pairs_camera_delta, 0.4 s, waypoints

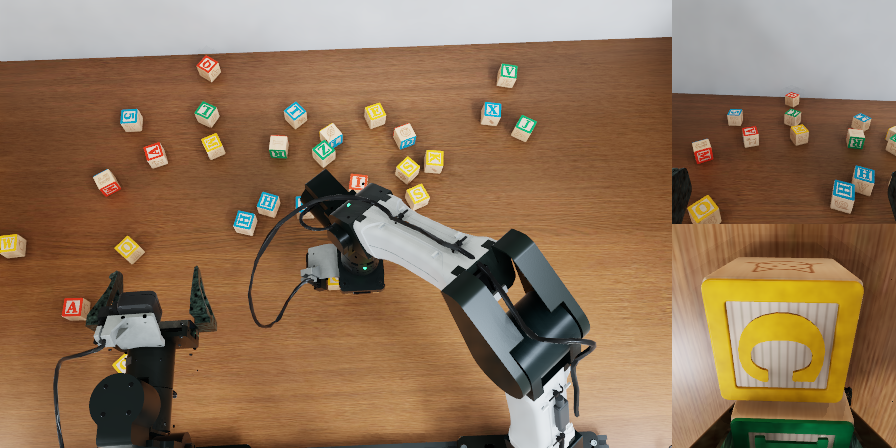R 37 82 920, 1 37 93, -5 -93 37, 29. L -235 72 743, -5 -91 42, 100 -6 -1, 101. Camera 910, -1 -37 -93

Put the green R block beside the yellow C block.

R: position x=+2 y=+3 z=+3 rotation rx=-0.5 ry=+0.5 rz=-0.3 grip=-15 | L: position x=+0 y=+0 z=+0
